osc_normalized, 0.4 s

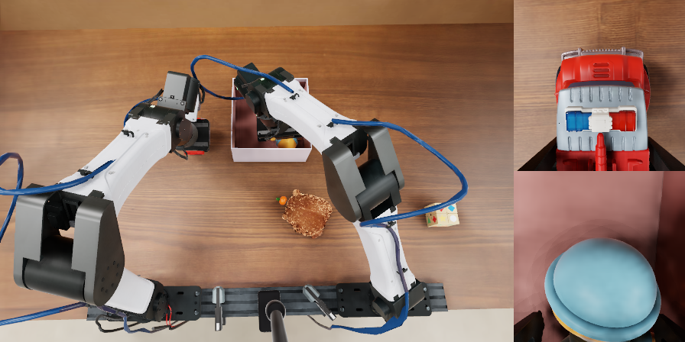R 403 -53 29, 12 -27 -95, -4 -96 27, 70. L 371 174 76, 31 -1 -95, -3 -100 0, 49. Camera 61 29 780, 30 -1 -95, -2 -100 0

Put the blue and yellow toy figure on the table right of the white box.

[-0.005, 0.011, -0.006, 0.009, -0.004, 0.007, -0.50, -0.005, 0.000, -0.008, -0.007, 0.006, 0.000, 0.69]
